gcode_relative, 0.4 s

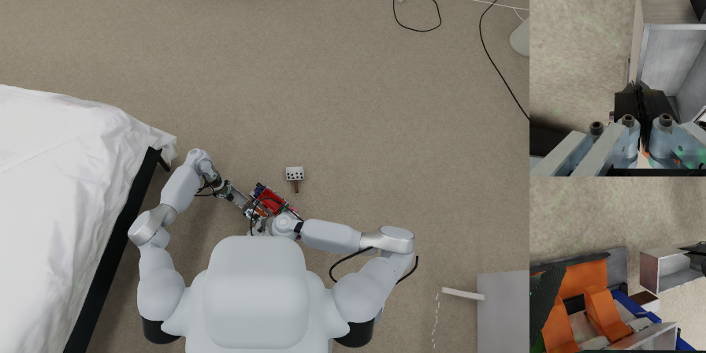R 322 46 156, 25 44 -86, 59 64 50, 100. L 433 139 83, -30 -39 -87, 78 -62 1, 3. Camera 43 -14 1495, 34 0 -94, 1 -100 0

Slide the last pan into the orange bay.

T1 G91 G1 X-0.1 Y0.6 Z0.2 A0.0 B0.0 C0.0 S101.0
T2 G91 G1 X-2.1 Y-9.1 Z-20.3 A0.0 B0.0 C-0.2 S0.0
